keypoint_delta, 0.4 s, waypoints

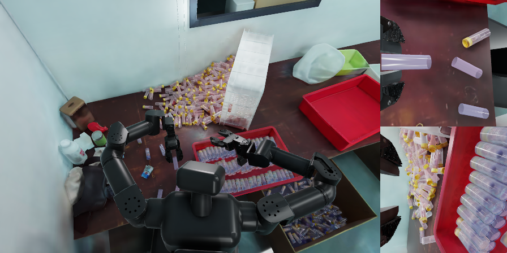R 151 1061 675, -51 54 66, -80 -1 -61, 46. L -85 1167 567, 9 90 -43, -98 1 -20, 25. Camera 1234, 0 82 57, 100 0 0

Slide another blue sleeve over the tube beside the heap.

R500500500500500500500500500 L507424542495524618475522605
